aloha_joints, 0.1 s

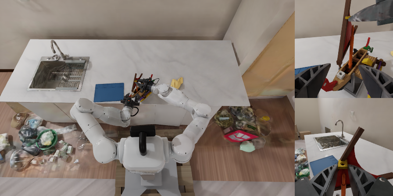R joints -12 -50 0 -87 75 1 8, 571 60 263, 53 82 -22, 84 -54 3, 16. L joints -19 -53 55 -124 -90 -35 68, 490 101 189, 95 -15 -28, -18 -98 -7, 49. Camera -182 -29 1351, 48 1 -88, -2 -100 -2
[-0.339, -0.925, 0.968, -2.164, -1.565, -0.614, 1.180, 0.65, -0.202, -0.869, -0.007, -1.524, 1.316, 0.023, 0.134, 0.21]

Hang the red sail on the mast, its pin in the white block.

[-0.323, -0.906, 0.960, -2.172, -1.570, -0.639, 1.158, 0.65, -0.217, -0.864, -0.004, -1.519, 1.326, 0.005, 0.146, 0.00]
